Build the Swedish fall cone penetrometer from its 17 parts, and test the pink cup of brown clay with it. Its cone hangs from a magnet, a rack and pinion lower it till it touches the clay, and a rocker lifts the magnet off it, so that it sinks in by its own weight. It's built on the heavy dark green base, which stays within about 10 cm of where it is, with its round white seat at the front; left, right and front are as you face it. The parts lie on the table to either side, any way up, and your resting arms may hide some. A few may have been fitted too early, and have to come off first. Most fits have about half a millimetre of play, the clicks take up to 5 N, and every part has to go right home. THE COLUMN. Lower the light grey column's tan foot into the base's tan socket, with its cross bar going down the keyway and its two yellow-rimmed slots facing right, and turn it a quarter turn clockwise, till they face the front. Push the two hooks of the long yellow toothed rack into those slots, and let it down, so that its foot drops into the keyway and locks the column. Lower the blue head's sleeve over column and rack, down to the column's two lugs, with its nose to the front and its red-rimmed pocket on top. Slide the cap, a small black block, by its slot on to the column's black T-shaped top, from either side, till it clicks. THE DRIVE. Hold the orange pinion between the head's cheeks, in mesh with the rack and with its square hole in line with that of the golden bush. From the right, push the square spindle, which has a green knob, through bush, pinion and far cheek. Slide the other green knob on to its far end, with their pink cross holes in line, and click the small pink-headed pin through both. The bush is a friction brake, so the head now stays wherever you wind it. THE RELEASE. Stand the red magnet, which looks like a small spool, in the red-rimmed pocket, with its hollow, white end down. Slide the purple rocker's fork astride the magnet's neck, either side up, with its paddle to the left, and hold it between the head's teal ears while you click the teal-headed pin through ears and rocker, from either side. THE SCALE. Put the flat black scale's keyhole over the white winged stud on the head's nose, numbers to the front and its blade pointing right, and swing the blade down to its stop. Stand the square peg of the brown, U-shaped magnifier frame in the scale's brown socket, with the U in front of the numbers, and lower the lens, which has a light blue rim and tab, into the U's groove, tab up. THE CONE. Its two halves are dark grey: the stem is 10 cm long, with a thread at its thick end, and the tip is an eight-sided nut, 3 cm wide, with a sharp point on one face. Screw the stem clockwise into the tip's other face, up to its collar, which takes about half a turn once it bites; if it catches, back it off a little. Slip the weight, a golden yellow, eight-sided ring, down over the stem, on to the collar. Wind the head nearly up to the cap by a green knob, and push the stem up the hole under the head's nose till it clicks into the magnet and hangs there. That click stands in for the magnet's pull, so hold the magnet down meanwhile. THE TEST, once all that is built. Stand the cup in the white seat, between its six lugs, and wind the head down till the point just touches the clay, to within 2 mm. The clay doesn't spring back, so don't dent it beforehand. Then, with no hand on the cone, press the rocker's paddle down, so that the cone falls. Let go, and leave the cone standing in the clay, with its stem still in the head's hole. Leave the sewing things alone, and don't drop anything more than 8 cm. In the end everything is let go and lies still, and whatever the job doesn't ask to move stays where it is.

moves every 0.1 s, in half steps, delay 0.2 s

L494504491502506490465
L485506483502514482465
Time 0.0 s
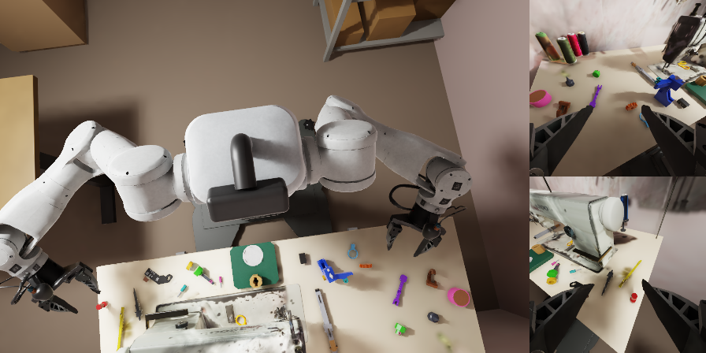C581 R378726192550560437421502439082e393691296 L601728226479561423403497524083e553707321

L469510465505530464478e537472528
L459518451508540451500e559460533
L444522445513552446500
L443524441514556444500
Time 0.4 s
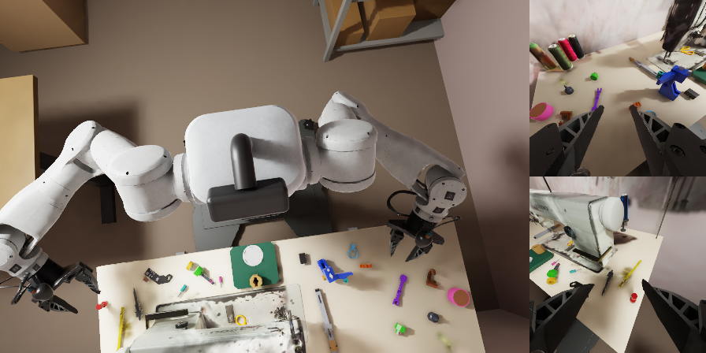C581 R378726192550560437421502439082e393691296 L598730220481566427408514537048e558704323

L442520435512560443500
L442518435513562448500e621454458
L445516433515564450500e635444432
L446520436517566450500
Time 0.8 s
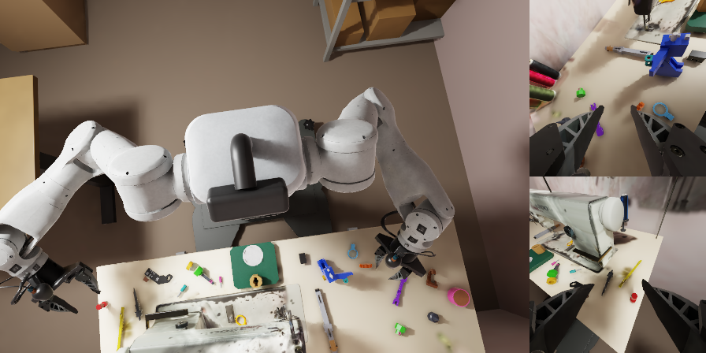C581 R378726192550560437421502439082e393691296 L588735209485579441440540569048e575698320

L448520434516568454500
L451516432515570456500
L458514430517572459500
L460508426516572462500e526484346
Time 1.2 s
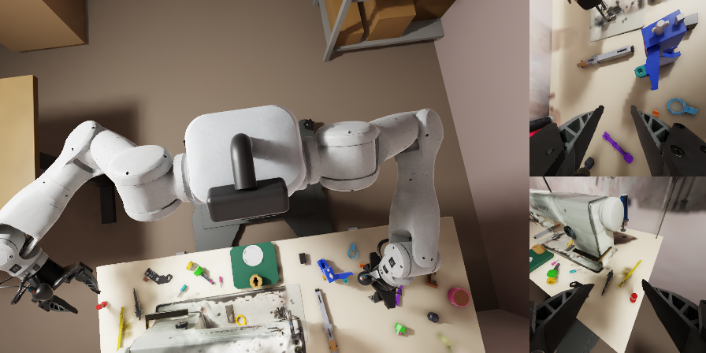C581 R378726192550560437421502439082e393691296 L576740197488590458493542591048e597688302

L458504418515574466500e493512347
L451504412515576468500
L443504410516576475500
L440506416518574481500
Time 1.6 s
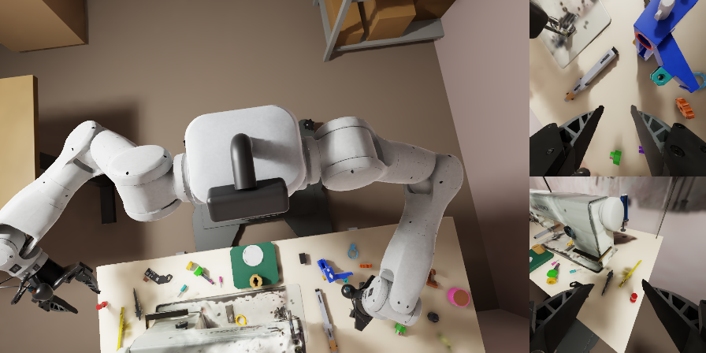C581 R378726192550560437421502439082e393691296 L569745188493597475542526587048e604685277

L445510423519570486500e461456363
L452510427519568486500
L468512438513554488500
L471520455509538494500
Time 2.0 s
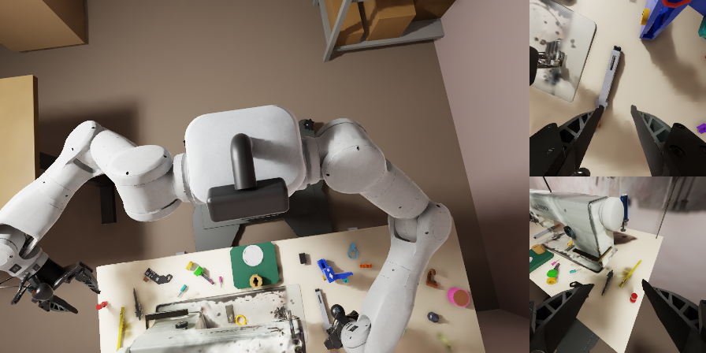C581 R378726192550560437421502439082e393691296 L557749174498600492584506553048e594685249

L484522478507518497500e478474459
L490520490502506498500e495470474
L507506495
L509500498
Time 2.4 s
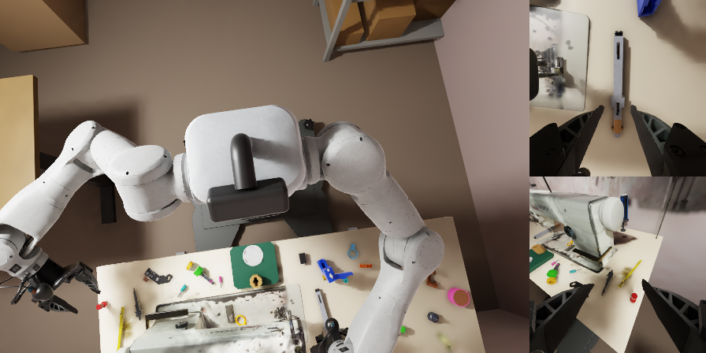C581 R378726192550560437421502439082e393691296 L551753165501600500596499526048e586680235

L504500499
hold
hold
L502502502504500501490
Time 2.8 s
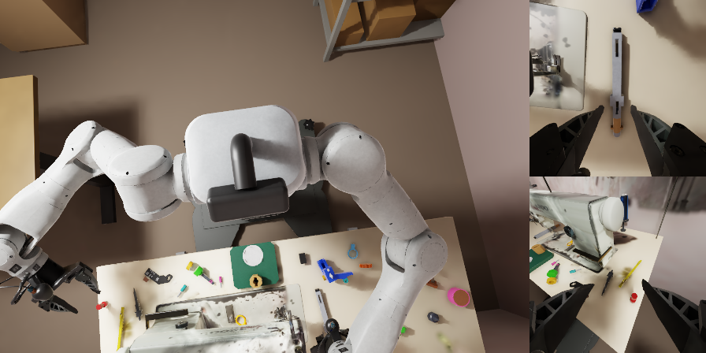C581 R378726192550560437421502439082e393691296 L552754164502600500597498526048e586678233

L499502504508500502490
L496504507514500503494
L496508509517500506500e486470470
L498510512521500506500e481464465
L506504509522500503500
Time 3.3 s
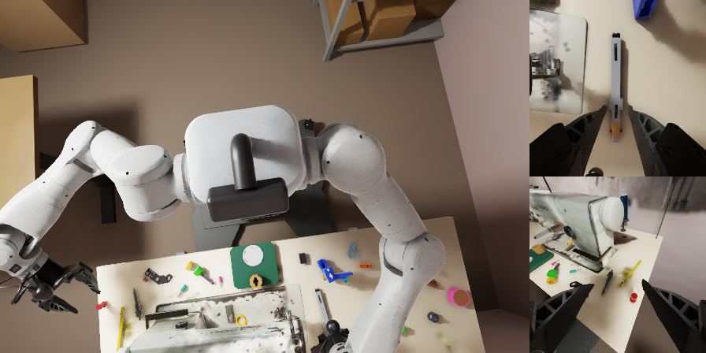C581 R378726192550560437421502439082e393691296 L551755166500600507597498526039e584677231

L498510508518498502500
L494520509516500503500
L496526511510500502500e479488481
L498528510506500501500e488486487
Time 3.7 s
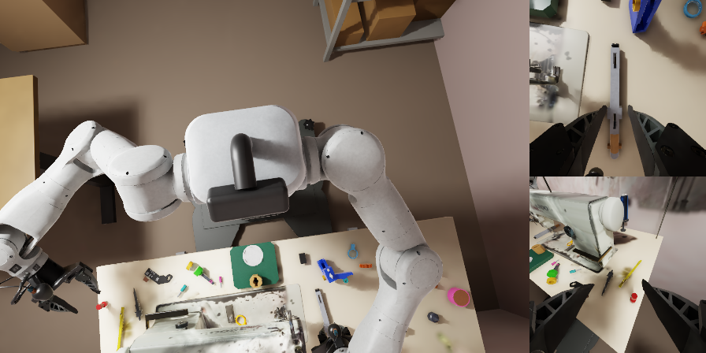C581 R378726192550560437421502439082e393691296 L551757168497598521596497526039e580674226

L505520505
L500516502
L497512504
L497508504e500480492
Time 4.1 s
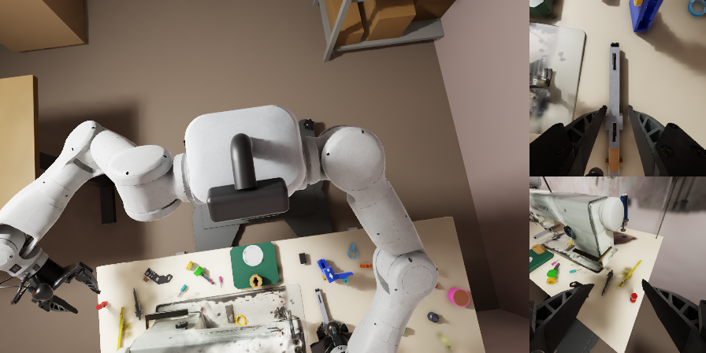C581 R378726192550560437421502439082e393691296 L551762170496597525596497526039e577672224

L498504502e500478492
hold
L500500500500500500461
L500500500500500500461
